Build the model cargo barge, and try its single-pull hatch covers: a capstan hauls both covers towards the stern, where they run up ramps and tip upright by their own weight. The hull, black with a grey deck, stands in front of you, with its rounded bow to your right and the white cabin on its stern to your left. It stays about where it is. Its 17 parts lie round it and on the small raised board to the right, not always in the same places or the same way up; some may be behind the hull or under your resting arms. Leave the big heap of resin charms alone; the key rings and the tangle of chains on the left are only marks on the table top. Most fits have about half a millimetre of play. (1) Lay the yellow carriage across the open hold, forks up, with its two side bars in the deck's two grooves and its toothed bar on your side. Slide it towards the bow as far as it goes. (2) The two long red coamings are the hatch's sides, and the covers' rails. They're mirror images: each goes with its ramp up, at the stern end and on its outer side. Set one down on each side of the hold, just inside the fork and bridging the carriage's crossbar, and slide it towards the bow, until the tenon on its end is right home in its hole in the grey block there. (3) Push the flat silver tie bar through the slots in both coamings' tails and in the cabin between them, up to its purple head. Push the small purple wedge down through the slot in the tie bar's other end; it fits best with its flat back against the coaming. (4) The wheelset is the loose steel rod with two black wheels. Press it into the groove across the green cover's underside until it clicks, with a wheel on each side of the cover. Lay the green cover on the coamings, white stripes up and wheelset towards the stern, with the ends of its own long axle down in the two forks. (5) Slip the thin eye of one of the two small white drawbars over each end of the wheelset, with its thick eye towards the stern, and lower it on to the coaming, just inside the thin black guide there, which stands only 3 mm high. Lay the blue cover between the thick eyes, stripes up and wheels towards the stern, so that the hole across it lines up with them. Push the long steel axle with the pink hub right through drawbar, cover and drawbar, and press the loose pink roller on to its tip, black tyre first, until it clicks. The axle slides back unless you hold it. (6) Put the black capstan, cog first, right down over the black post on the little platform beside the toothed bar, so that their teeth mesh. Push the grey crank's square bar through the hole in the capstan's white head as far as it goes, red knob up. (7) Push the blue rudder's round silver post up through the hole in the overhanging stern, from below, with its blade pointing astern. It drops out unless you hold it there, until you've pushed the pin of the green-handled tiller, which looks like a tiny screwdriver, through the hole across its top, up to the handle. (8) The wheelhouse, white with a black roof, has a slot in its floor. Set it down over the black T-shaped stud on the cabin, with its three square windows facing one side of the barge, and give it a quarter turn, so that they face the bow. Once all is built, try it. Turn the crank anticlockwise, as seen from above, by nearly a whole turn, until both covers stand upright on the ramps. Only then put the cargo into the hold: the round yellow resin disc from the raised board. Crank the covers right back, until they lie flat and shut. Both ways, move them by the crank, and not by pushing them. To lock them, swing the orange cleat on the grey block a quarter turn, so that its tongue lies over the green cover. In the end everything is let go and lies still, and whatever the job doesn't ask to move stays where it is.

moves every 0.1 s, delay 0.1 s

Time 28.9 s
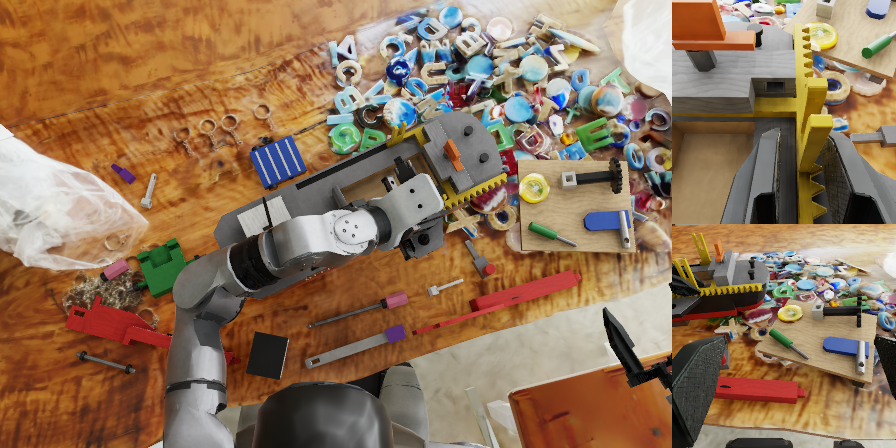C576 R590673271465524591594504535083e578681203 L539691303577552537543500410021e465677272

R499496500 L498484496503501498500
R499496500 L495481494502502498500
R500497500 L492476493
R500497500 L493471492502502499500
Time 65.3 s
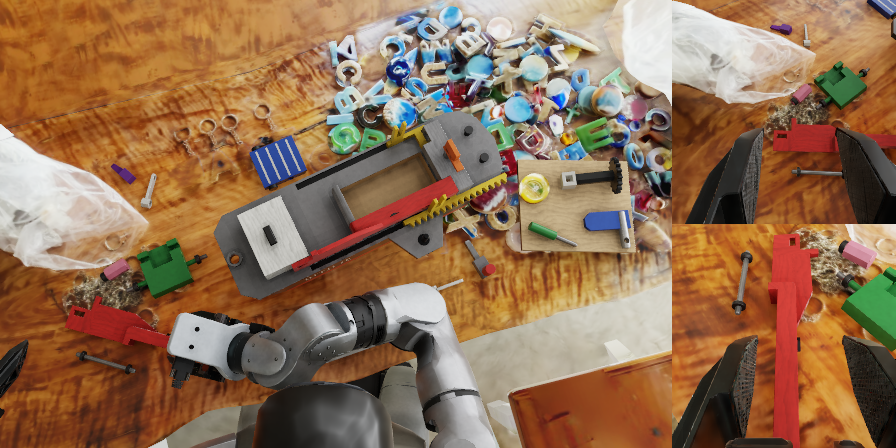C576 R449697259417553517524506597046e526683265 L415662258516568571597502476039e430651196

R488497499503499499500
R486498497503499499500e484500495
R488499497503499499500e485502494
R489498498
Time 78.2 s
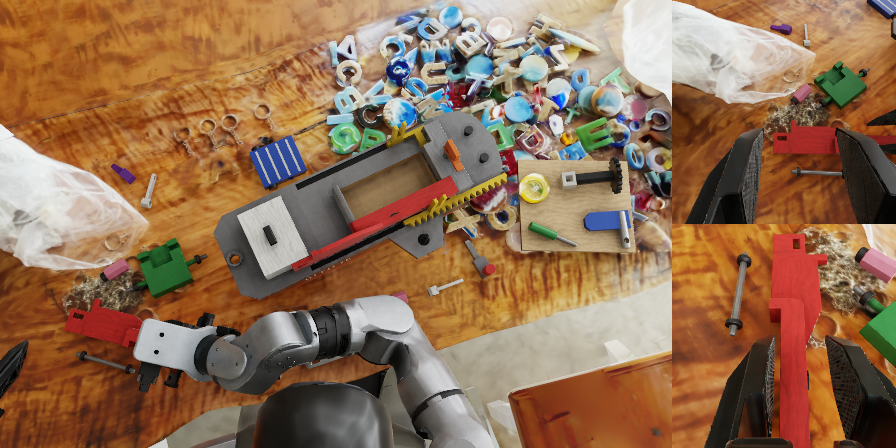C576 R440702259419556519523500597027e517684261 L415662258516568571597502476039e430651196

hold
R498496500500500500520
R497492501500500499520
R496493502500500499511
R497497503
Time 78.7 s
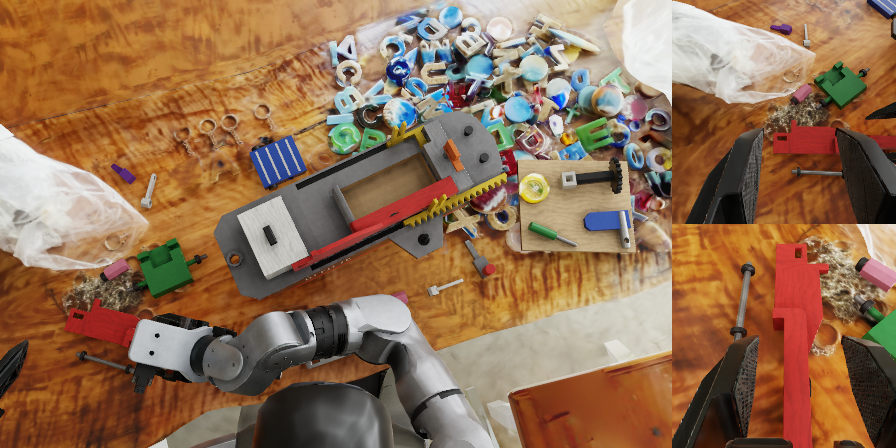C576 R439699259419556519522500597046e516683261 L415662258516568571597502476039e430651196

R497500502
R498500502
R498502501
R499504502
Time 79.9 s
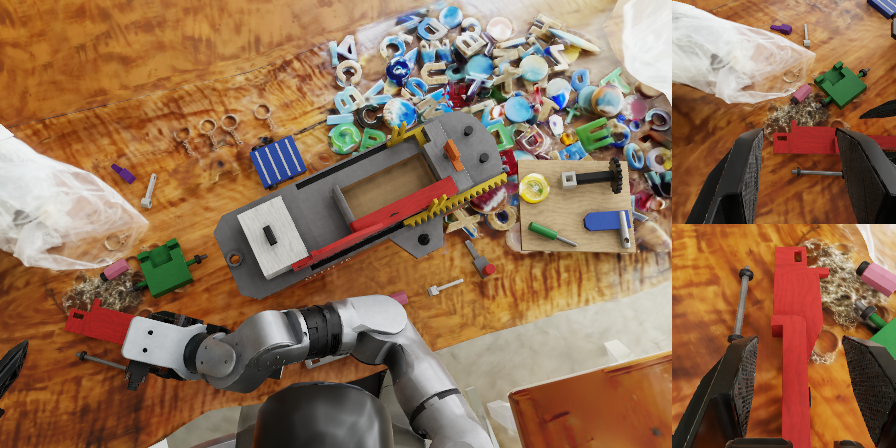C576 R437701259419556518523501597046e515682261 L415662258516568571597502476039e430651196

R501503501
R501503501
R501502501
R501503501
R501503501
R501502501
R501502501
R501502501
R501502501
R500505501
R499507501
R498509501
R497510501
R497510500
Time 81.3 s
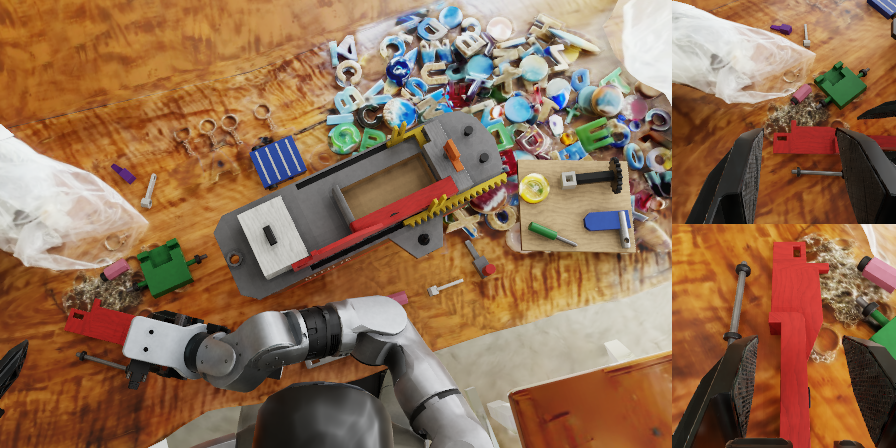C576 R437703260419556519523500597046e516683261 L415662258516568571597502476039e430651196

R497510500
R498507500
R498506500
R498506500
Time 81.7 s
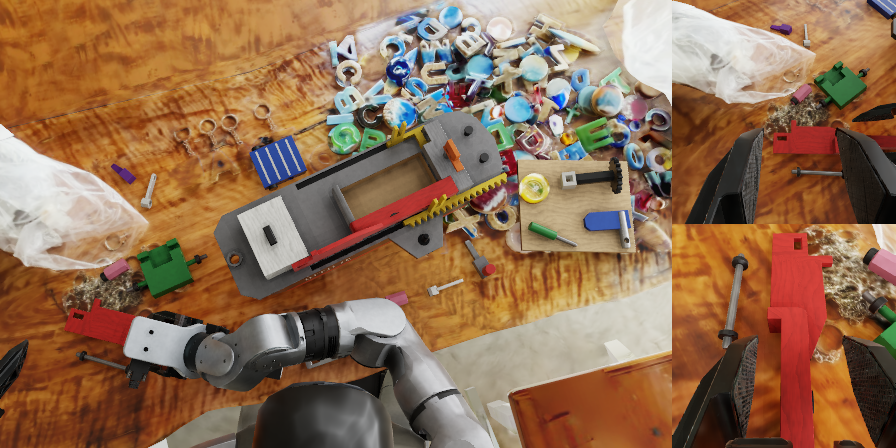C576 R436705260420556519523500597046e515684260 L415662258516568571597502476039e430651196

R498507500
R499507500
R499506500
R499506500
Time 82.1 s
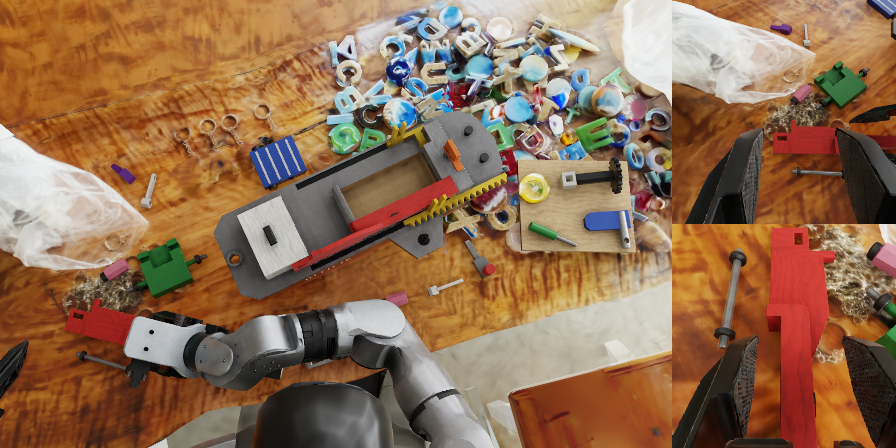C576 R436707260419556519523500597046e515685260 L415662258516568571597502476039e430651196

R499505500
R498505500
R498505500
R498506500
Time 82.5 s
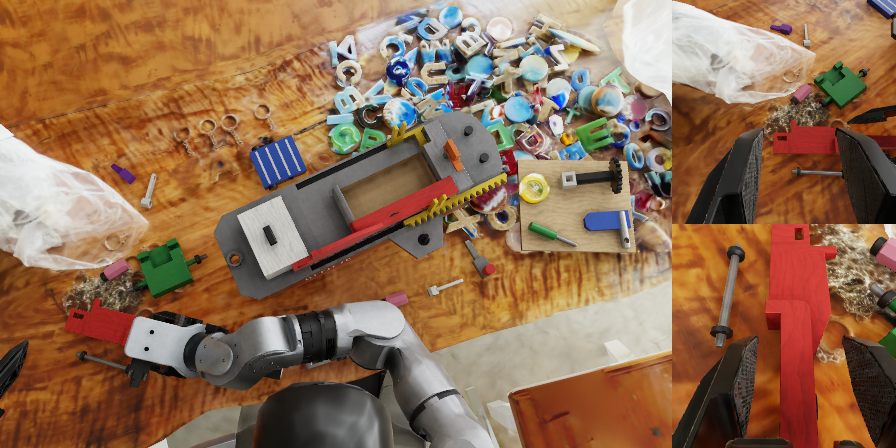C576 R435709260420556519523500597046e515685260 L415662258516568571597502476039e430651196

R499506500
R499506499
R499505499
R499505500
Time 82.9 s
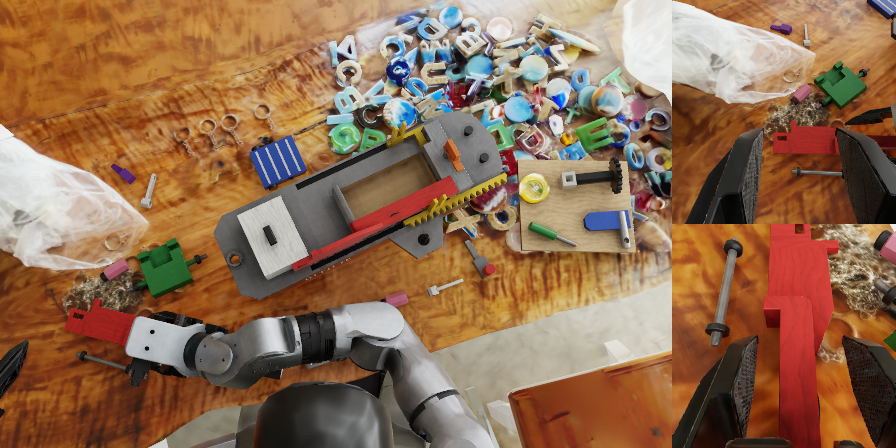C576 R435710260420556519523500597046e515686259 L415662258516568571597502476039e430651196

R499503500
R499502499
R499501499
hold
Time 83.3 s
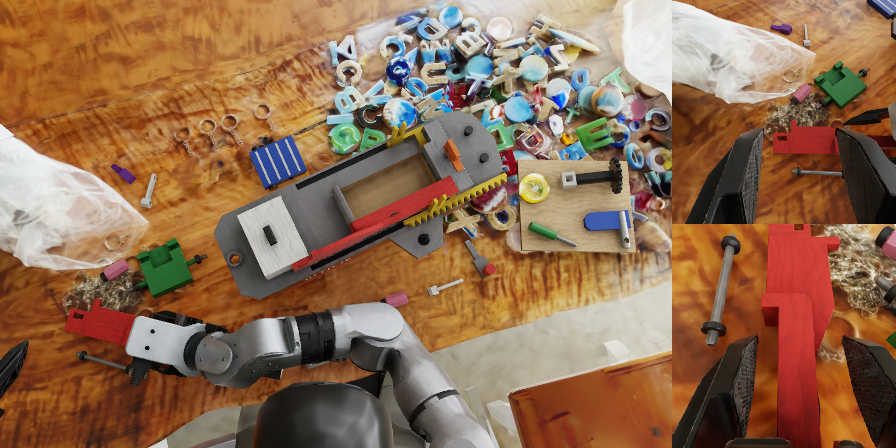C576 R435711260420556519523500597046e515686259 L415662258516568571597502476039e430651196

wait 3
R500501499501500500460
R500501499501500500460
R500500499500500500468
R500500499500500500476
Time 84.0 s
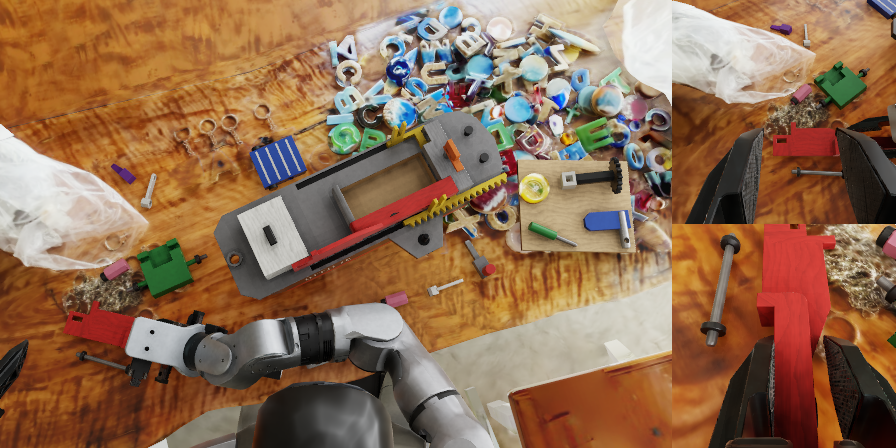C576 R435711260420556519523499597024e515686259 L415662258516568571597502476039e430651196

R500500499500500500476
R500500499500500500476
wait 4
R500500499500500500514
R500500500
R502497500
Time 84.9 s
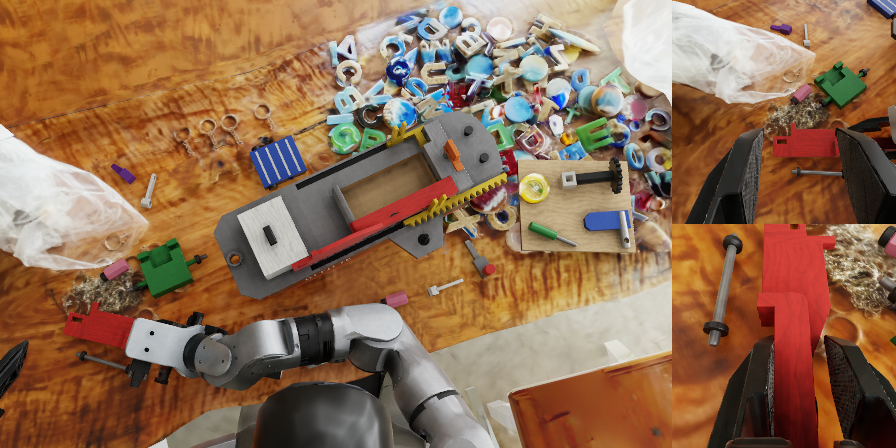C576 R435711260420556519523500597036e515686259 L415662258516568571597502476039e430651196

R504495500500500500490
R506490499500500500489
R508486499500500500494
R508487500
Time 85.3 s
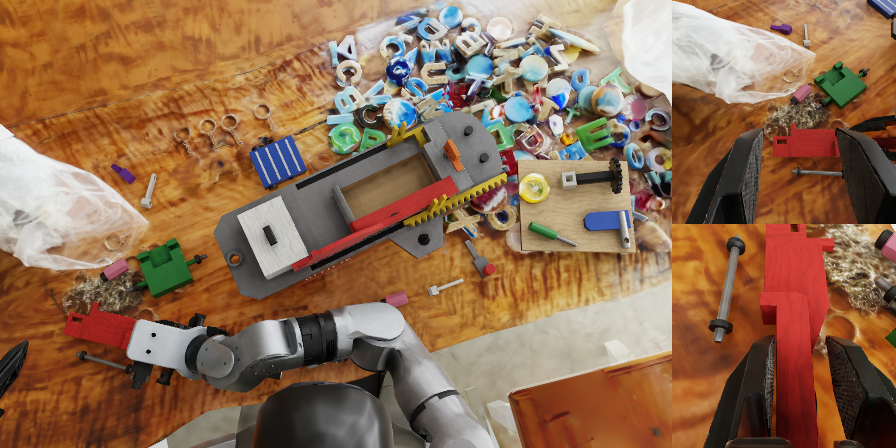C576 R436709259420556519523499597027e516686259 L415662258516568571597502476039e430651196

R508486500
R508486499
R507487499
R506489500
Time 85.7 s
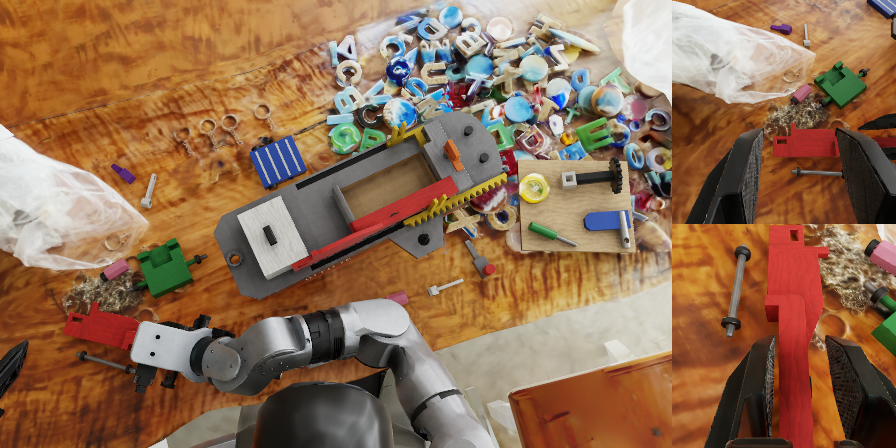C576 R439705258419556519523499597027e517685260 L415662258516568571597502476039e430651196

R505490501
R504493501
R502496501
R501498502
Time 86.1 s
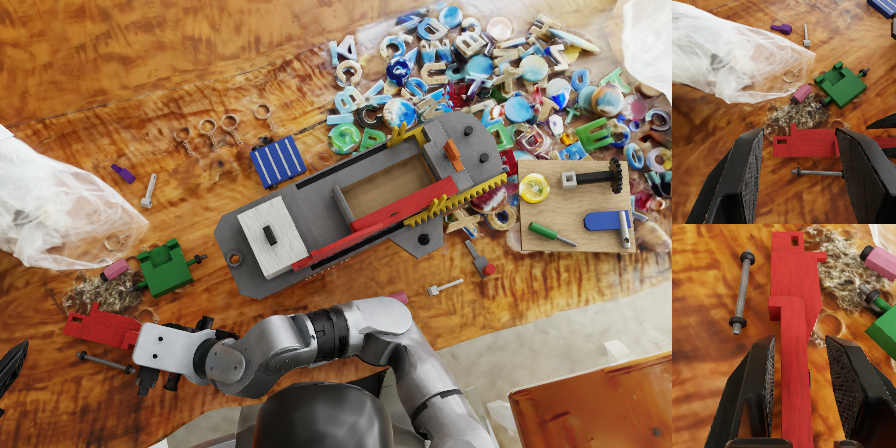C576 R440703258419556519522499597027e517685261 L415662258516568571597502476039e430651196

R501499503
R501499503
R500498503
R500498502
R500498502
R500499502
R500499502
R500499502
R500499502
R500499502
R499495502500500500520
R498491501500499500520
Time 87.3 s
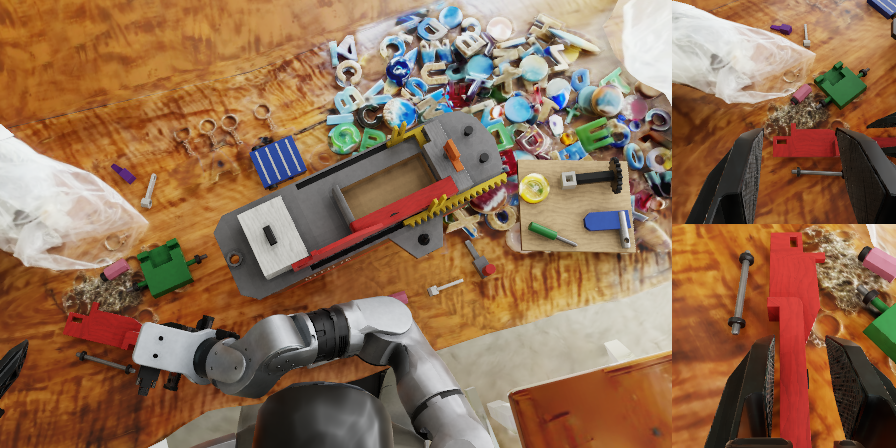C576 R440702258419556519523499597035e517684261 L415662258516568571597502476039e430651196

R496491500499499500511
R496494500
R496497502499499499500
R498498502
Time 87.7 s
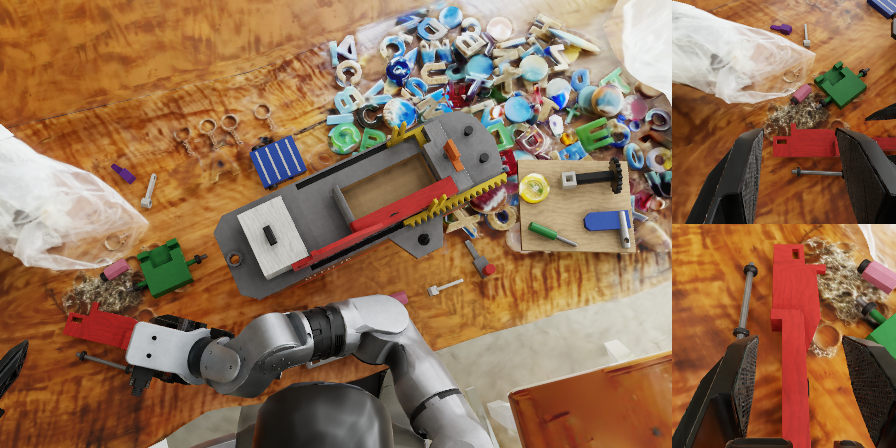C576 R439700258419556518521499598046e516682261 L415662258516568571597502476039e430651196

R498501502
R499503501
R498504501
R499504502
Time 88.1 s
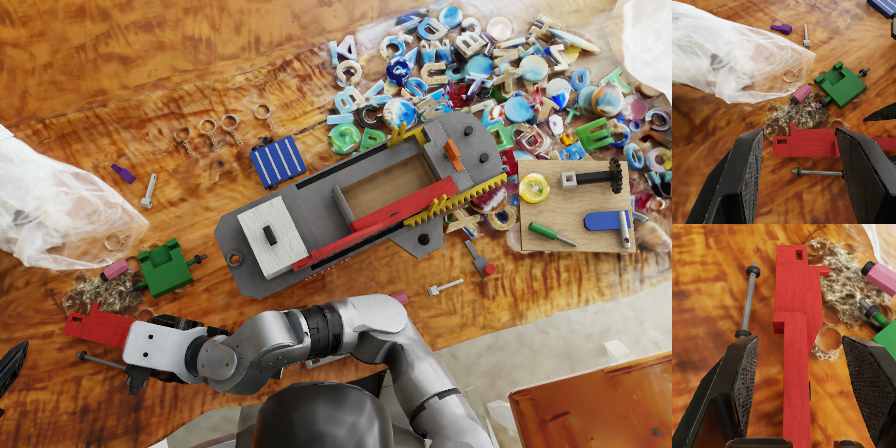C576 R438700258419557517520500598046e515682261 L415662258516568571597502476039e430651196

R499504502
R500503502
R500502503
R500501502
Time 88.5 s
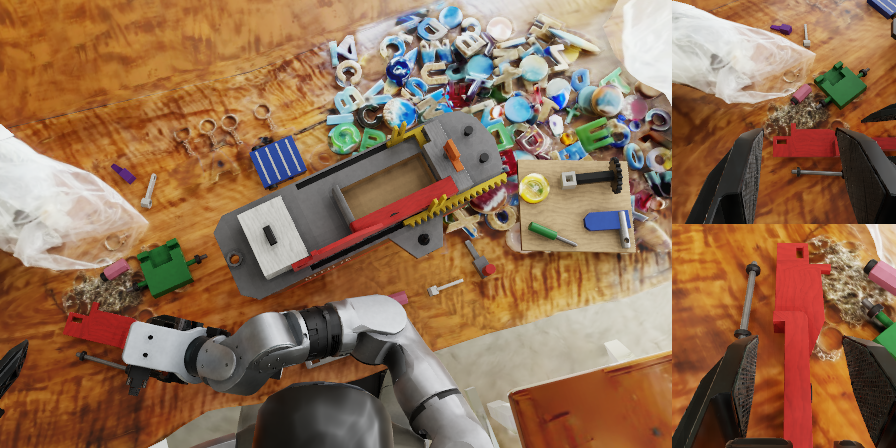C576 R438701258419557517520500598046e515682261 L415662258516568571597502476039e430651196

R500501502
R500501502
R500501502
R500501502
R500501502
R500501502
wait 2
R499503501
R498505501
R497508501
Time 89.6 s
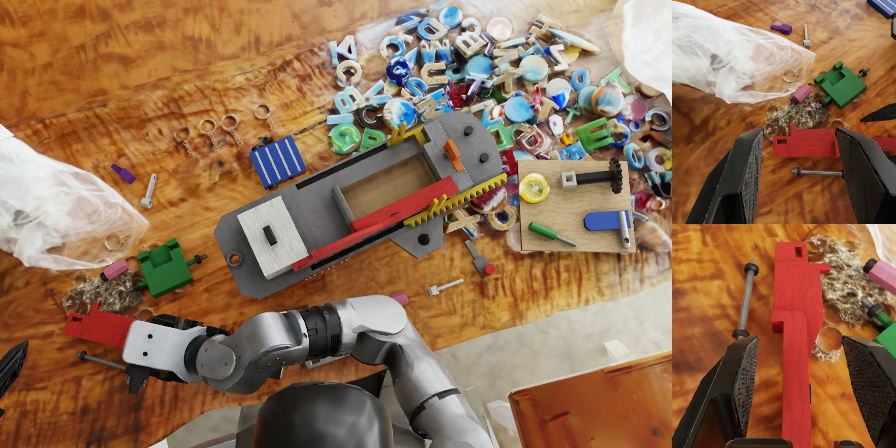C576 R437702258419557517521500598046e515682261 L415662258516568571597502476039e430651196

R497509501
R497509501
R497508501
R498505500
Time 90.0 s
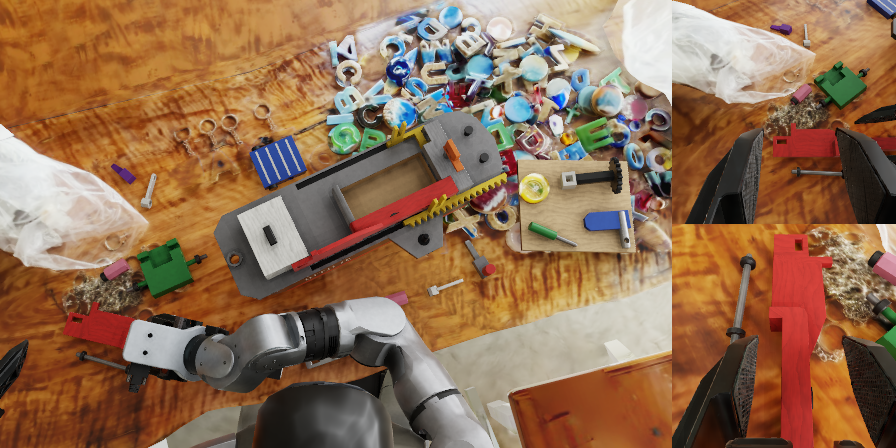C576 R436705259420557517521500598046e515683260 L415662258516568571597502476039e430651196

R498505500
R498505500
R498506500
R498505500
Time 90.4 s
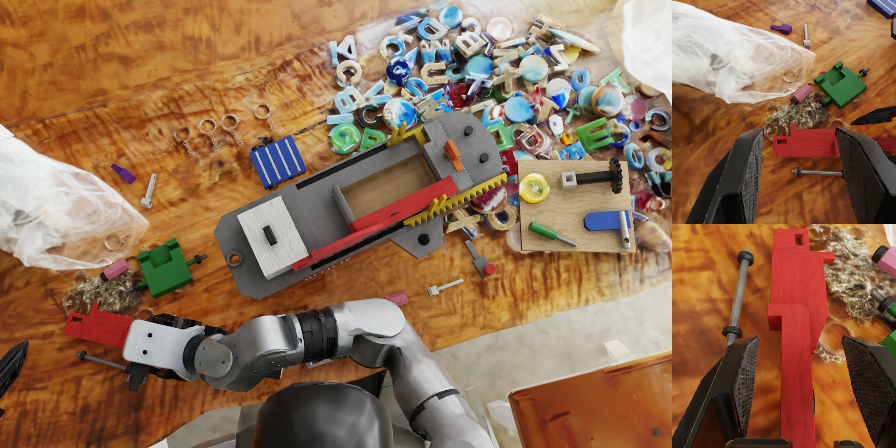C576 R436707259420557517521500598046e515684260 L415662258516568571597502476039e430651196

R498505499
R498505500
R499505500
R499504500
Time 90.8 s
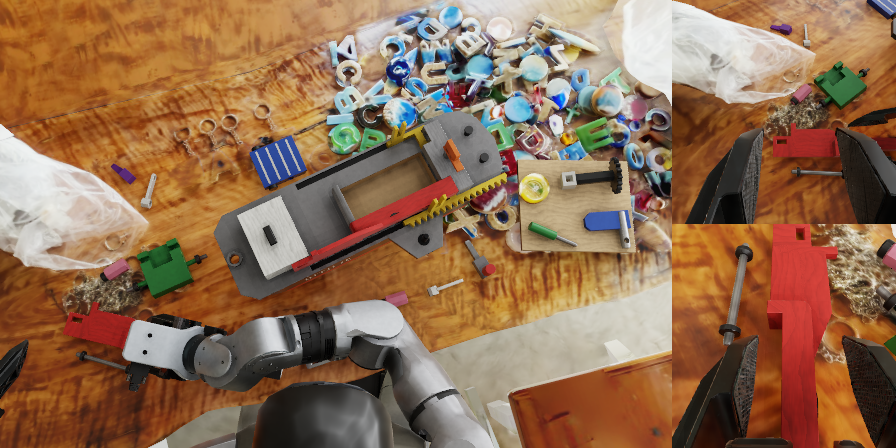C576 R435708259420557517521500598046e515684260 L415662258516568571597502476039e430651196

R499504500
R498505500
R498505500
R498505500
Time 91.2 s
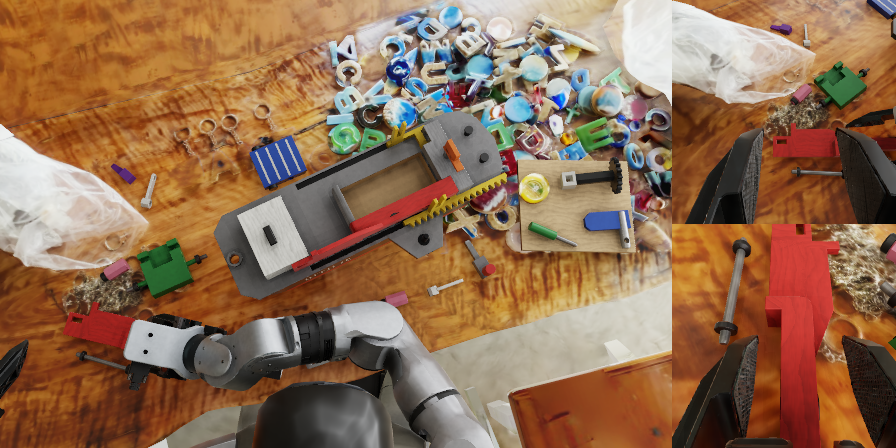C576 R435710259420557517521500598046e515685259 L415662258516568571597502476039e430651196

R499504500
R499504500
R499502499
hold
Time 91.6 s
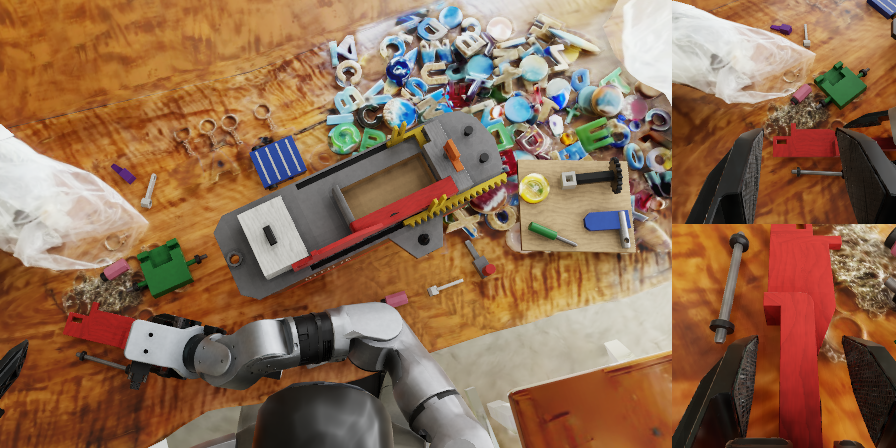C576 R435711259420557518521499598046e515685259 L415662258516568571597502476039e430651196

hold
hold
R500500499500500501460
R500500500500500501460
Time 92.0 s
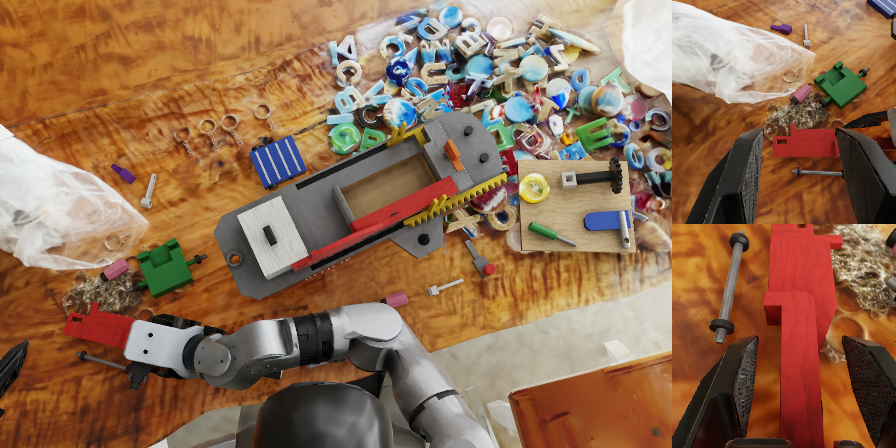C576 R435711259420557517521500598032e515686259 L415662258516568571597502476039e430651196

R500500499500500501468
R500500499500500500476
R500500500500500500476
R500500499500500500476
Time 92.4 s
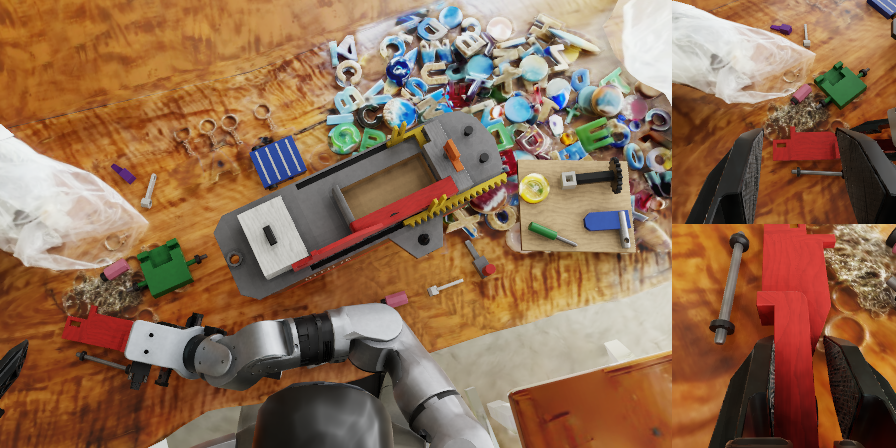C576 R435711259419556518521500598024e515686259 L415662258516568571597502476039e430651196

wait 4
R500500499500500500514
R500500500
R502497499
R504494499500500500490
R507490499500500500489
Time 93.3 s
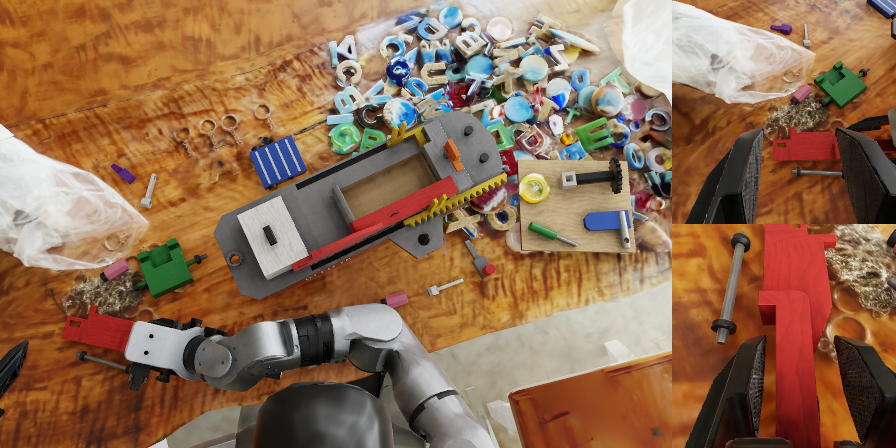C576 R435711259419556518521499598033e515686259 L415662258516568571597502476039e430651196

R508486499500500500494
R507486499
R507486499
R508485500
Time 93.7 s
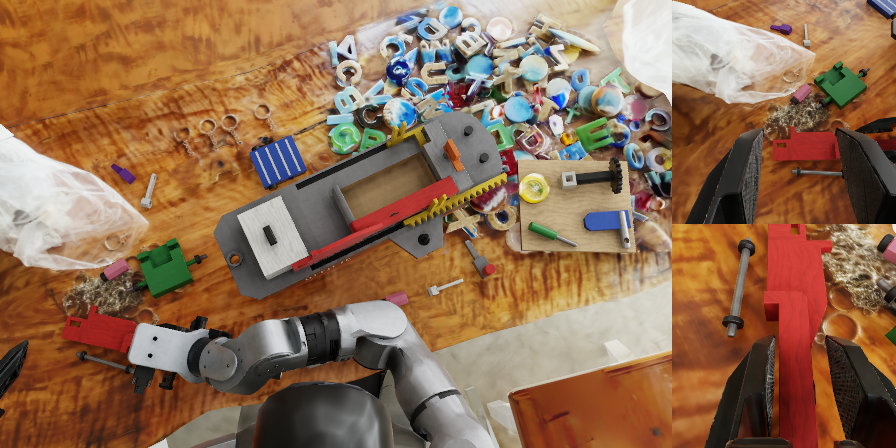C576 R437707258419556518521499598027e516685260 L415662258516568571597502476039e430651196

R508486500
R506488500
R505490500
R503493500
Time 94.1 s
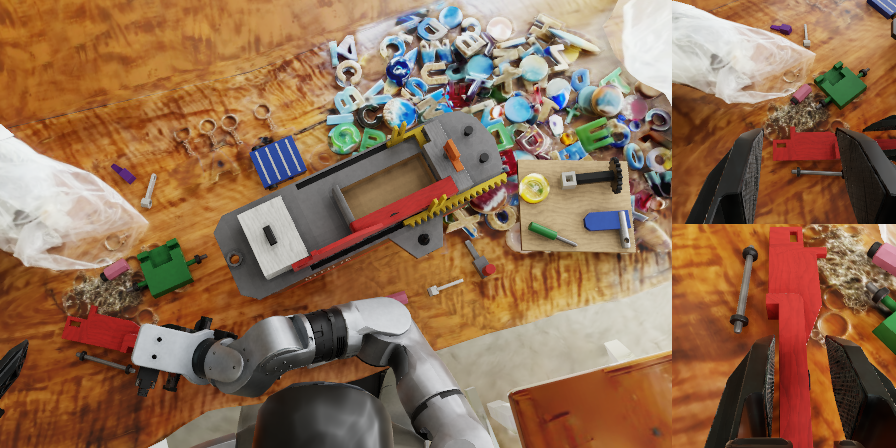C576 R439704257419556518521500598027e517685261 L415662258516568571597502476039e430651196

R502496501
R501497502
R501498502
R501498502
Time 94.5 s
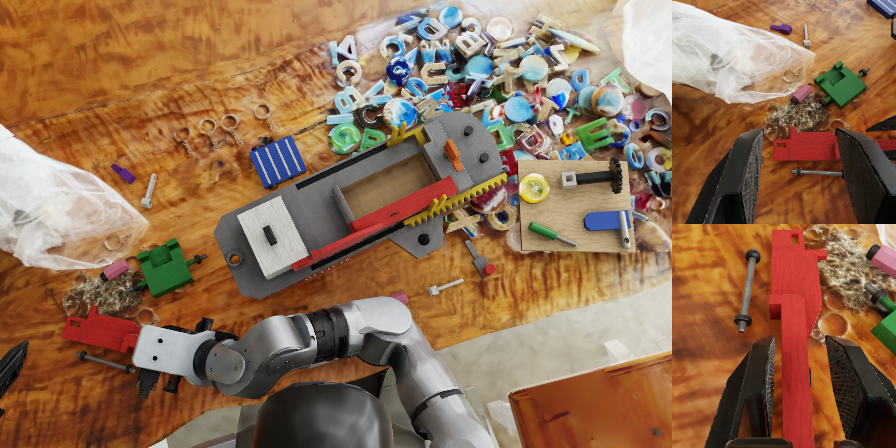C576 R440703257419556518521499598027e517684261 L415662258516568571597502476039e430651196

R501498502
R501498502
R500498502
R500498502
R500498502
R500498502
R500499502
R500498502
R501499502
R501499502
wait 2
R498495501499500498520
R496491501499499496520
R494491502498499493511
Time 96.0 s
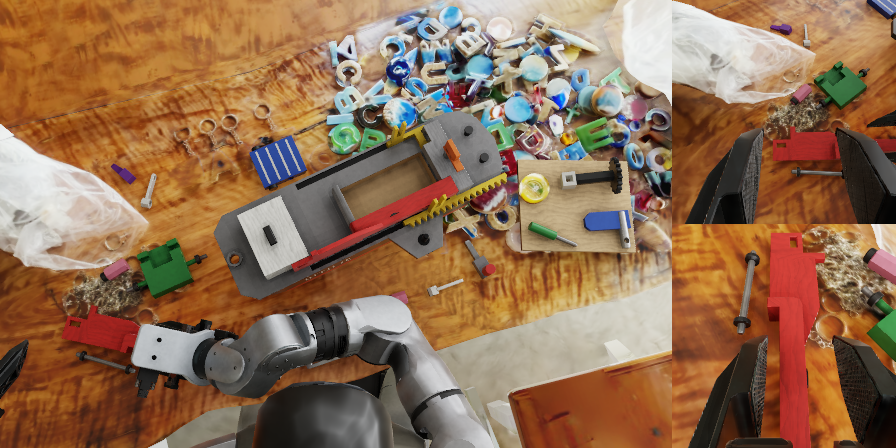C576 R439701257420557517520499598045e516682261 L415662258516568571597502476039e430651196

R494494501497498492500
R496499502497499494500
R498504502498500497500
R499506501e497506496
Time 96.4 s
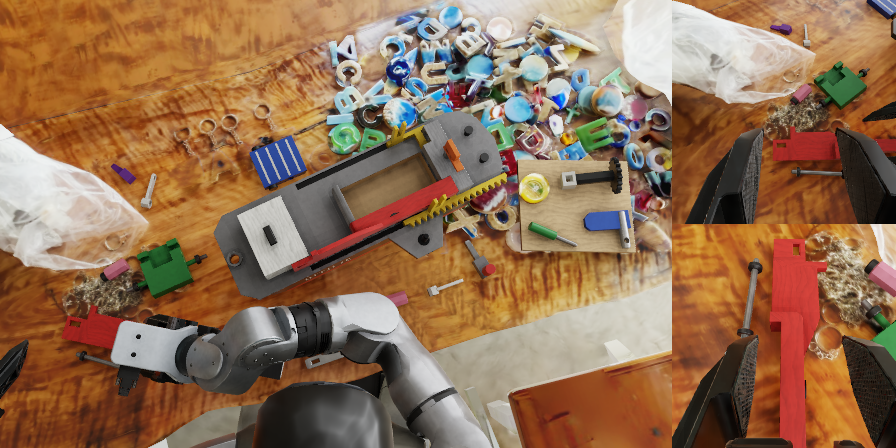C576 R438699258424563515519499598046e512678261 L415662258516568571597502476039e430651196

R498505501e497506496
R499504502
R499503503
R500502502
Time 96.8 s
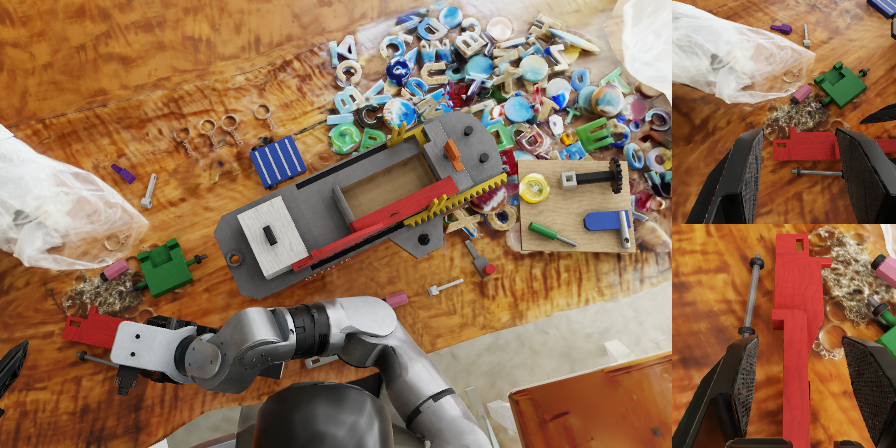C576 R437701257424563514518500598046e512679260 L415662258516568571597502476039e430651196

R500502501
R500502501
R500502501
R500502501
R500502501
R500502501
hold
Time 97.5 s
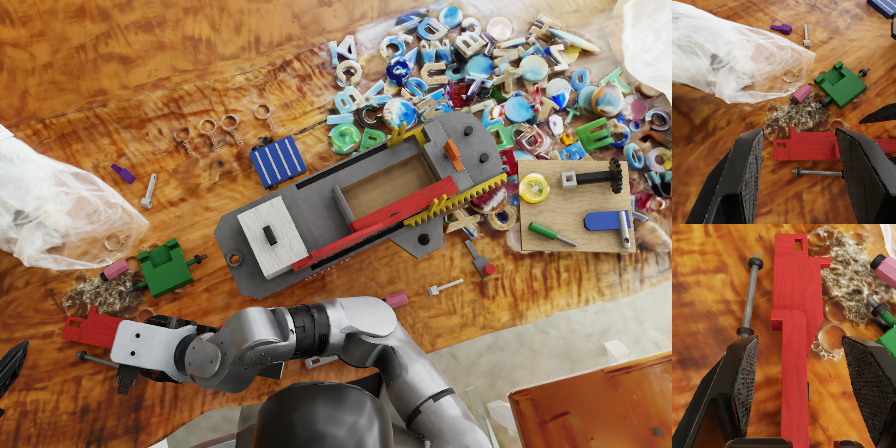C576 R437701258424563514518500598046e512679260 L415662258516568571597502476039e430651196

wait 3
R500502500
R499505500
R498507500
R497509500
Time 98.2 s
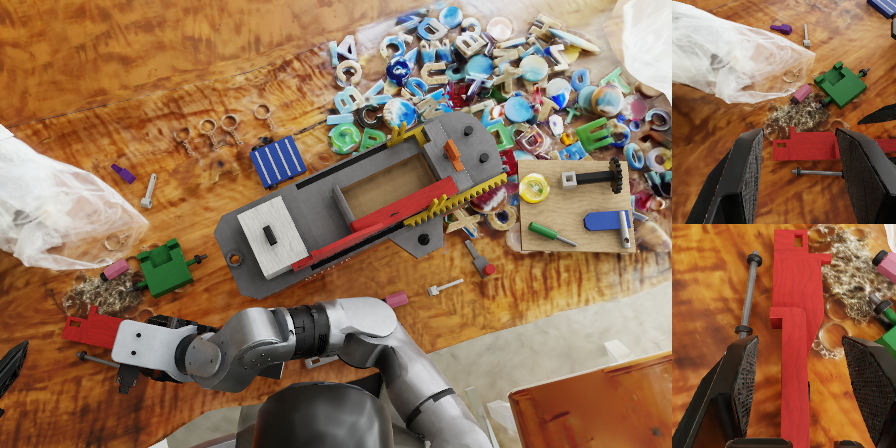C576 R437703258424564514519500598046e512680260 L415662258516568571597502476039e430651196

R497509500
R497508500
R498505500
R499504500
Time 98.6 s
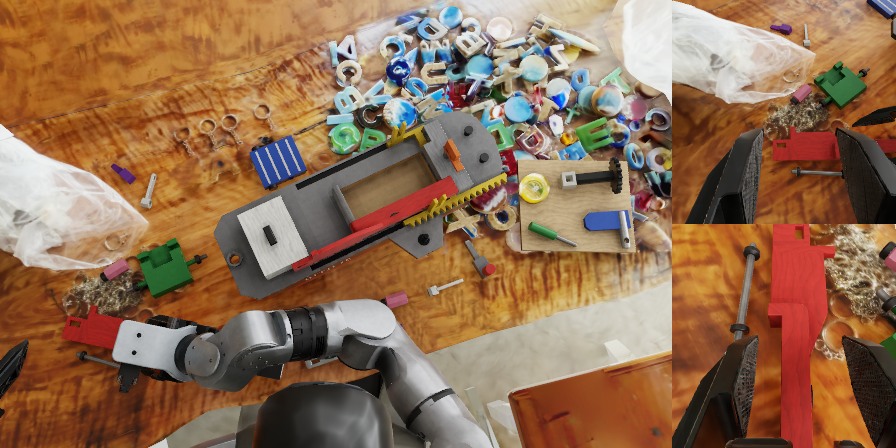C576 R436705258424564515519500598046e512681260 L415662258516568571597502476039e430651196

R499505500
R499505500
R499505500
R498505500
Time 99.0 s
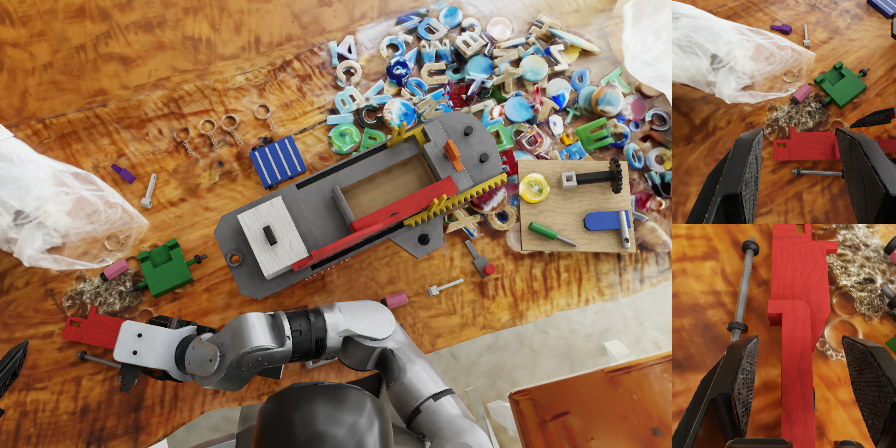C576 R436707258424564515519500598046e512681259 L415662258516568571597502476039e430651196

R498505500
R498504500
R499504500
R499504499
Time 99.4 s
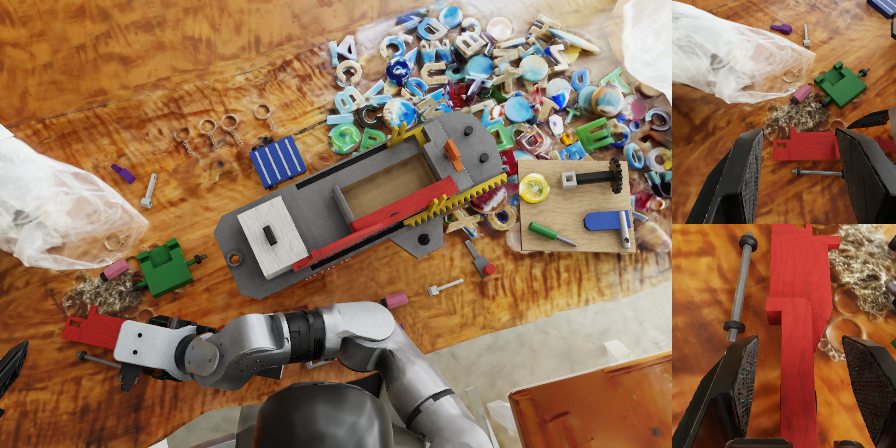C576 R435709258424564515519500598046e512682259 L415662258516568571597502476039e430651196

R499504499
R499504500
R498504500
R498504500
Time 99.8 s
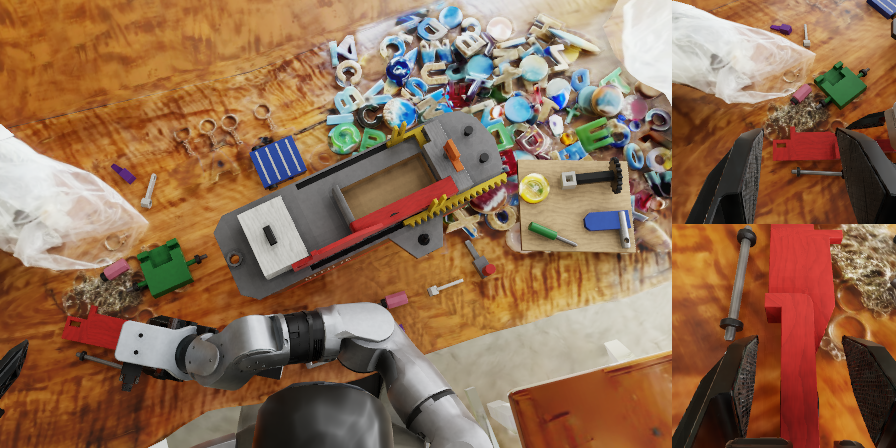C576 R435710258424564515519500598046e512682259 L415662258516568571597502476039e430651196

R498504500
R499502499
hold
hold
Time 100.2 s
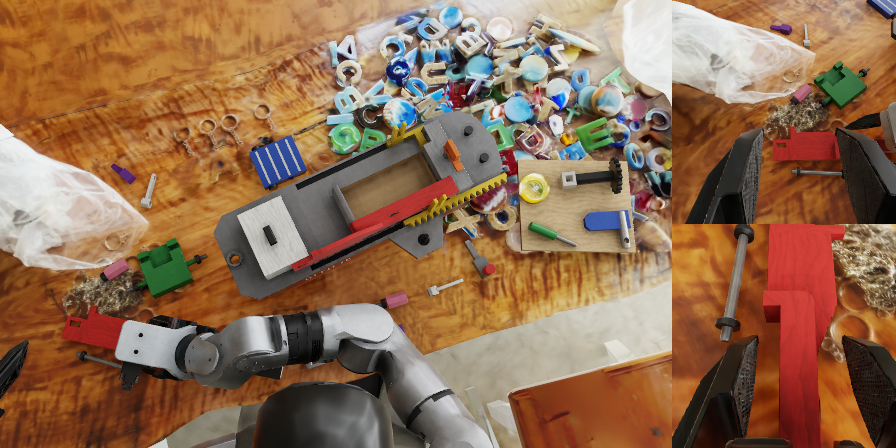C576 R435711258424564515519500598046e512683258 L415662258516568571597502476039e430651196

hold
R500500499500500501460
R500500499500500501460
R500499499500500501468
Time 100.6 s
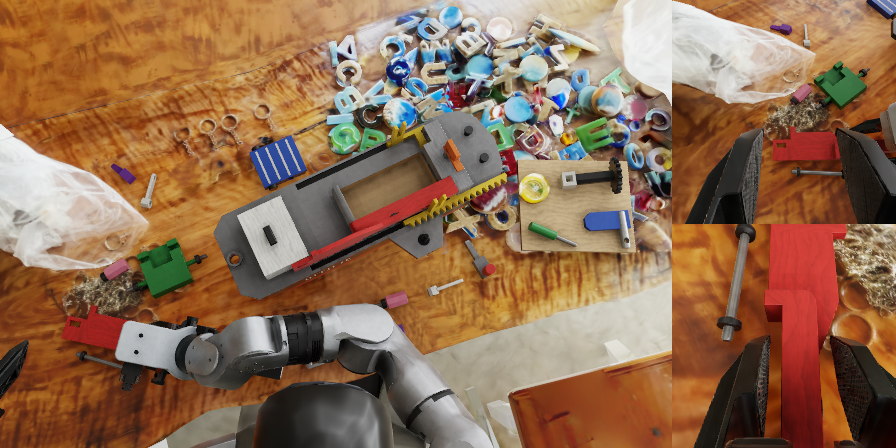C576 R435711258424563515519500598024e512683258 L415662258516568571597502476039e430651196

R500500500500500500477
R500500500500500500477
R500500500500500500477
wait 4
R500500500500500500514
hold
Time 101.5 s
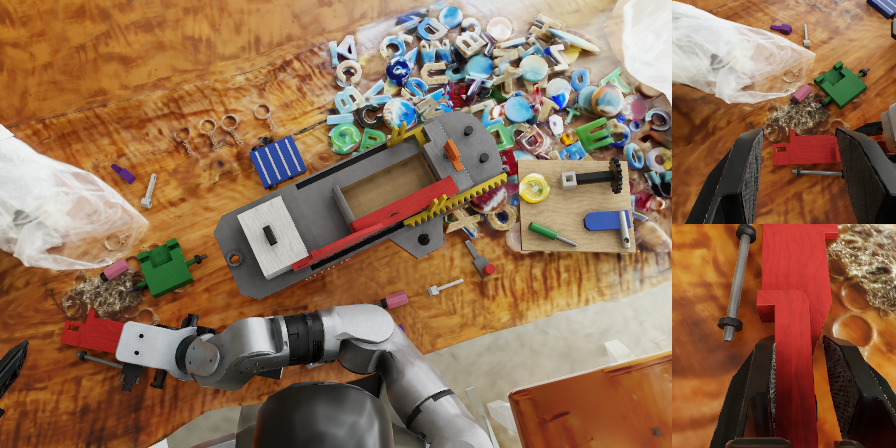C576 R435711258424563515519500598025e512683258 L415662258516568571597502476039e430651196

R501497499
R503494499500500500491
R506489498500500500490
R507486498500500500494
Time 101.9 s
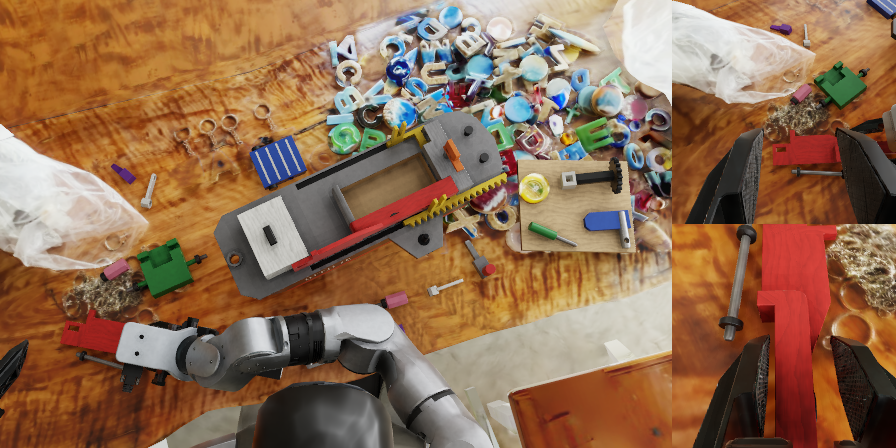C576 R435710258424563515519500598027e512683259 L415662258516568571597502476039e430651196

R507486498
R507486498
R508485498
R507486497
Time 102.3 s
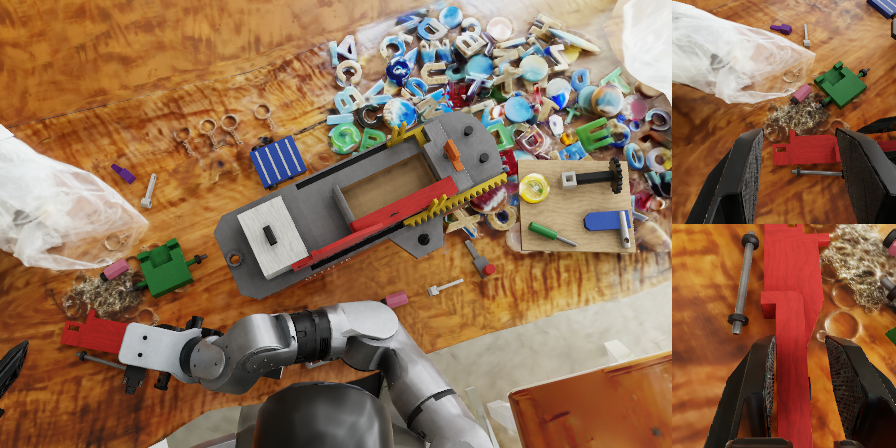C576 R438706257424563516520500598027e513682259 L415662258516568571597502476039e430651196

R505488498
R505490499
R503493500
R502495499
